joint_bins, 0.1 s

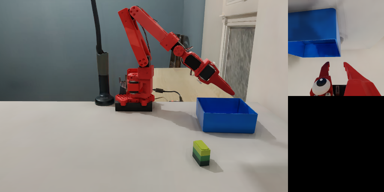R joints -82 -23 66 -6 -88, 47 235 70, 13 79 -60, -99 16 0, 27. Camera 574 54 215, -95 -5 -30, -5 100 -1

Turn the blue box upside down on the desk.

128 128 128 128 128 58
